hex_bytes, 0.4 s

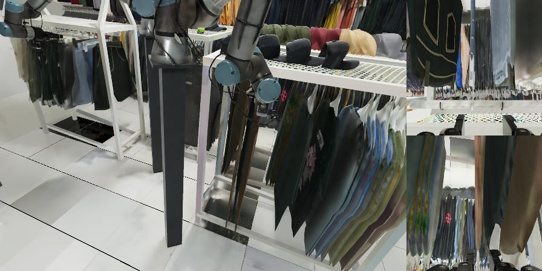R 296 354 970, 21 39 90, -97 0 23, 20. L -950 258 1606, 39 18 90, -92 0 40, 45. Camera 197, 4 51 86, 100 -7 0

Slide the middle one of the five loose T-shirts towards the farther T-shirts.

85F7F78C77E280C7EAC658008008008008008007C3
